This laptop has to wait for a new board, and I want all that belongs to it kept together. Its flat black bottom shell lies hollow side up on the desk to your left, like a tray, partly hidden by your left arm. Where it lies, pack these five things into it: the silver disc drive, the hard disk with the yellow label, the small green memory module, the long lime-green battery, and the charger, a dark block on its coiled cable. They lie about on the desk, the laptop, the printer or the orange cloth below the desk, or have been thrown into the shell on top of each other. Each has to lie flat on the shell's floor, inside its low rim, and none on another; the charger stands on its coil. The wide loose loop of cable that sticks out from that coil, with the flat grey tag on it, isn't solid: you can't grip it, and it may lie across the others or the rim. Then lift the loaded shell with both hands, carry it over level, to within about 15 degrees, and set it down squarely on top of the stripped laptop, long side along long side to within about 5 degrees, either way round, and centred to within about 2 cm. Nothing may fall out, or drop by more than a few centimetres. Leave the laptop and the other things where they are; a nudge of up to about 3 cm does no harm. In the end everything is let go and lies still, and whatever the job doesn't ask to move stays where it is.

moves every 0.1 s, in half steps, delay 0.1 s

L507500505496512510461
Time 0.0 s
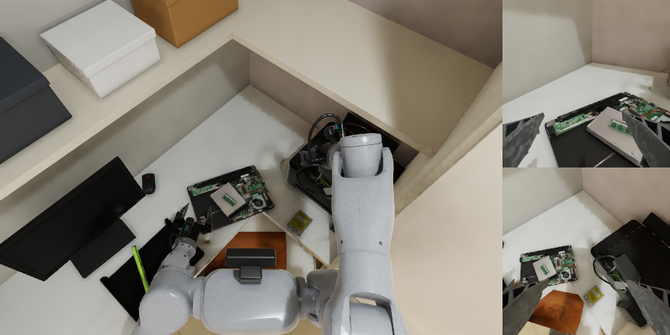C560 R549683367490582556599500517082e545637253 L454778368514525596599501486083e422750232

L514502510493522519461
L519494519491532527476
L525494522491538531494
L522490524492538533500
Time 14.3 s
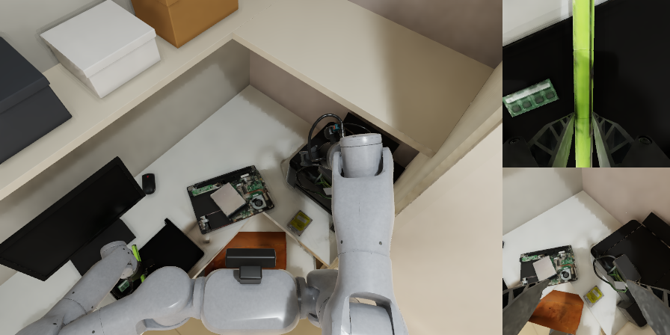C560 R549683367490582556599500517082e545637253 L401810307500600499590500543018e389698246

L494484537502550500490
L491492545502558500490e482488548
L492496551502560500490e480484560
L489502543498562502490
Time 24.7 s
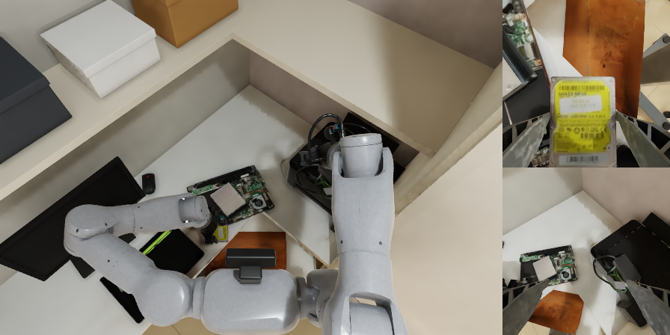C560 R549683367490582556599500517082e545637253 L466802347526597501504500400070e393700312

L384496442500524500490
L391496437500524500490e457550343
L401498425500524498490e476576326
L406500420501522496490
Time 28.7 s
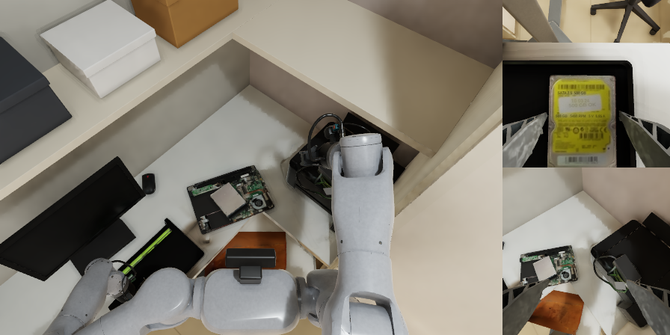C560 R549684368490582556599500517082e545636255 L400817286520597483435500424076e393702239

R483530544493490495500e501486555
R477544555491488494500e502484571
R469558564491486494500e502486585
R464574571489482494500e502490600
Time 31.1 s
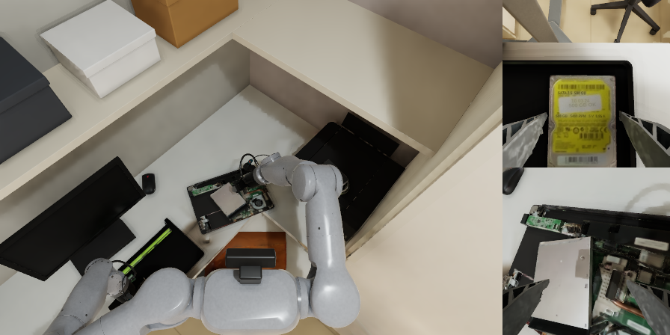C560 R491801399448585511571535561082e547687346 L400817286520597483436500424076e393703239

hold
hold
hold
R500500500500500502460 L500478500
R500500500500500502460 L500456500500496500500
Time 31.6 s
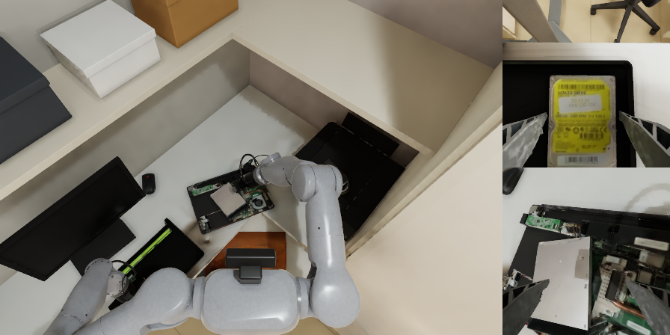C560 R491801399448585511571535561075e547687346 L400816286520597483436500424076e394702238

R500500500498500500460 L512432516500482500500
R500500500500500500460 L523416532500470498500e511454492
R498498500500500500465 L544434566502466498492e491466521
R498500498498500500482 L561458585498462500492
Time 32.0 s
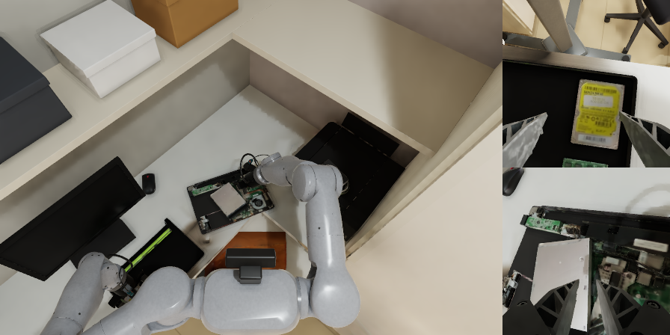C560 R491801400448585511571536561009e547687346 L404803292524596488450501413075e395697237

L579478600499464496495
L578492606501464496500
Re486496498 L580498606502464498500
Re484496497 L582498607503464496500e465518600
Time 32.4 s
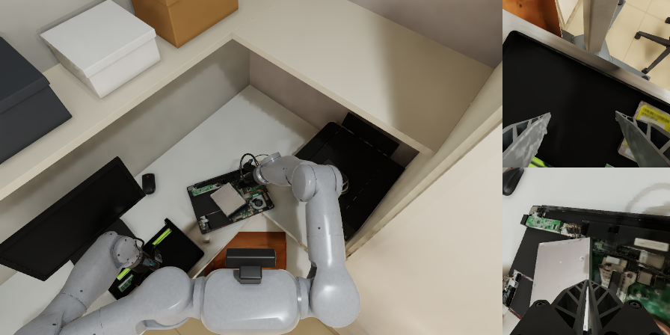C560 R491801399448584511571536560000e547687346 L419799313527596495480501402069e388700249

R504500501 L584498605501464494500e472516607
L578500602498464498500
L580500604500464498500
L581498609503464496500
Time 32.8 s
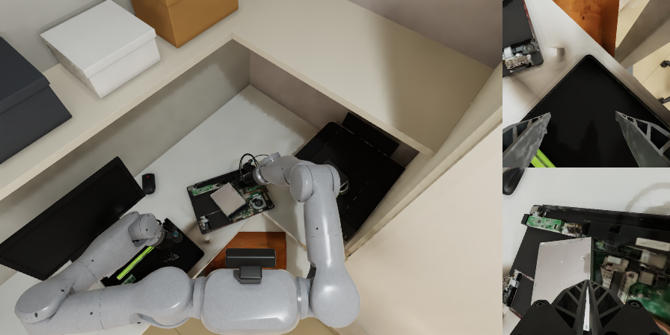C560 R491801399448585511571536561000e545687346 L435799335530595504511501401069e383704271

L580500604501464496500
L580500604501464496500
L580504606501462496500
L580512604500462498500
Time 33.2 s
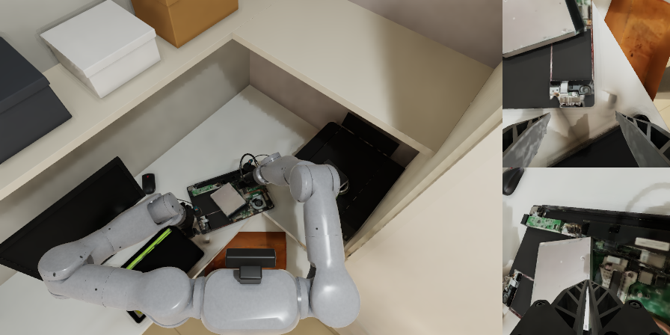C560 R491801399448585511571536561000e545687346 L452799357529595514541501409069e386709294

L572520589500468498500
L567522576501472496500e545550572
L544522552498480498500
L533518534498486498500
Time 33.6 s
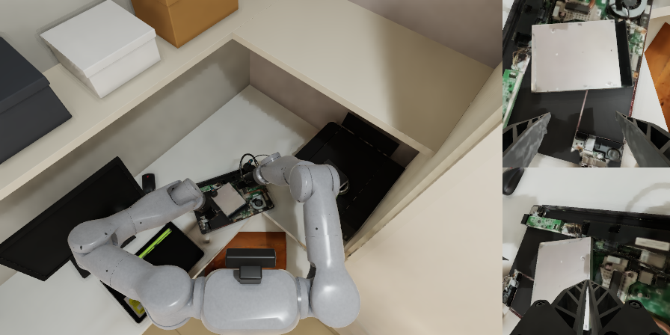C560 R491801399448585511571536561000e545687346 L465803375526594521561501421069e393716311

L515510517500492498500
L508504503
hold
hold
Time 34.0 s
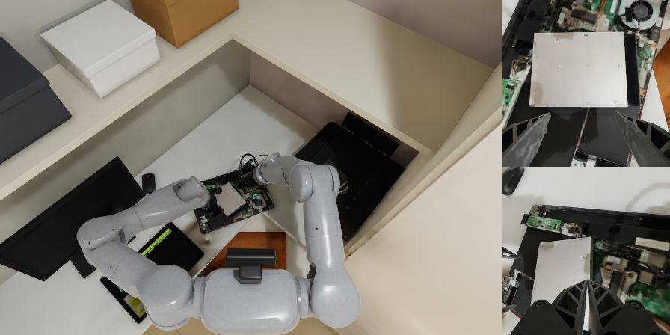C560 R491801399448585511571536561000e545687346 L467805378526594523565501424069e396720314

hold
R500504502 L502502500
R500508502 L502504500
R500512500 L500506500
R500512498 L502506500e502484511
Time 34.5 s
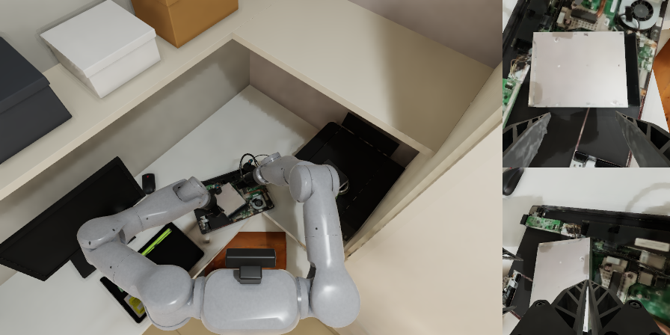C560 R491801400448585511571536561000e545688346 L468805378526594523565500424069e396720314

R500510500 L502508500e504480513
R500512502 L499504504
R500512500 L500506502
R500510500500502500500 L502506500
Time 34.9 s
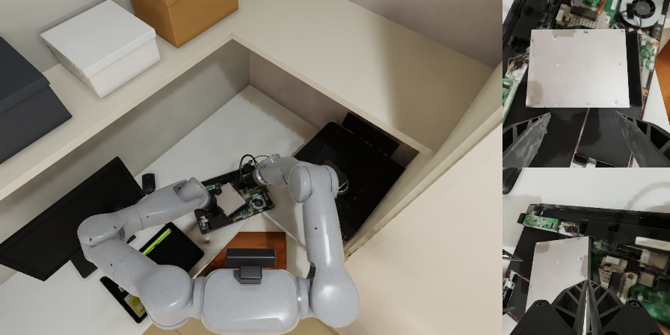C560 R491803400448585511571536560000e545689347 L468806378526594523565500424069e396717316

R500510500 L502506500
R498512500 L502508498e504484511
R498514500 L500508498e506482513
R500510500 L498504502
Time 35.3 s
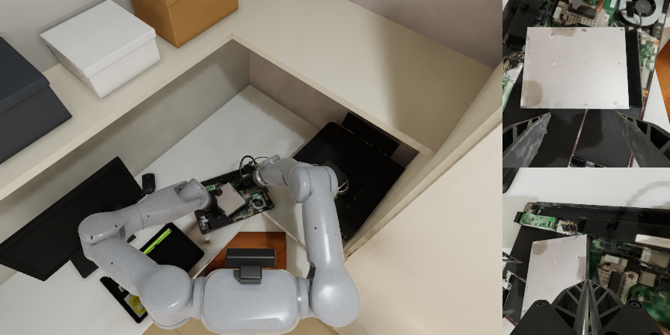C560 R490805400448585511571536560000e545690347 L468808378526594522565500424069e397717317

R500510500 L499504504
R500512502e488506500 L502506502
R500514500e488508500 L502508500
R500512498 L502508498e506488511
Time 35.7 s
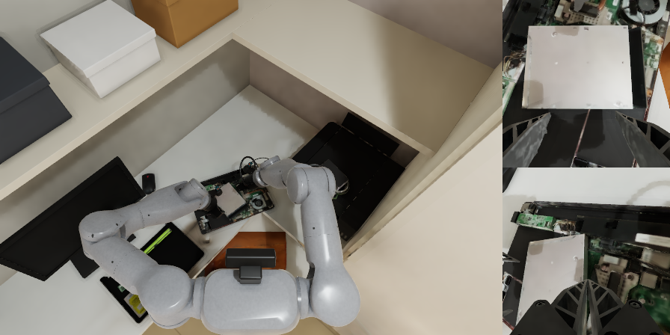C560 R490807400448584512572536560000e544692347 L468809378526594523565500424069e397715318

R500510500 L500508498e506484511
R500510500 L497504504
R500512500 L500506502
R500510500 L502506500
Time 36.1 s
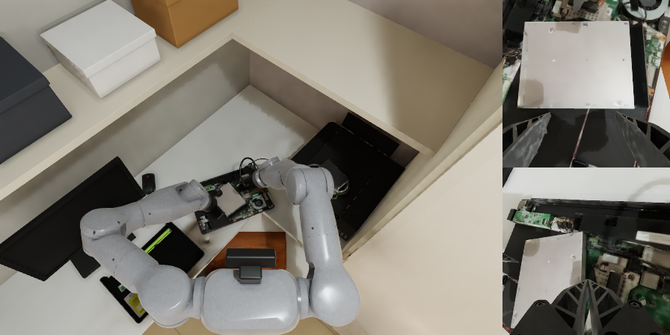C560 R490808400448584512572536560000e543693347 L468810378526594523565500424069e398714319

R500510498 L502506500
R500512498 L500508500
R502512500 L500506500e507490509
R502508500 L500504498e505490509
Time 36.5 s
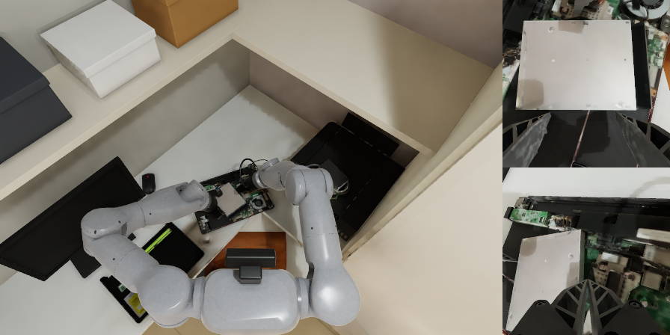C560 R490810400448584512572536560000e543695347 L468811378526594522565500424069e398714319

hold
hold
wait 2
R498500498 L504500503
L504500503
